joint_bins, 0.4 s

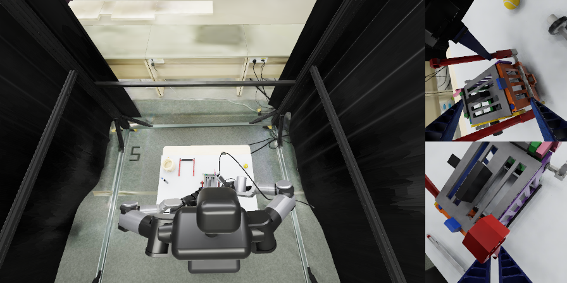R joints -50 -56 85 -113 136 -35 134, 250 -61 99, 15 50 -85, 63 -71 -31, 11. L joints -24 61 -81 -125 -25 28 95, 214 35 147, 37 -68 -64, -67 28 -69, 85. Camera 40 -1 1440, 42 -1 -91, -2 -100 1

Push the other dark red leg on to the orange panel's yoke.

128 128 128 129 127 129 128 0 128 128 128 128 128 128 128 209
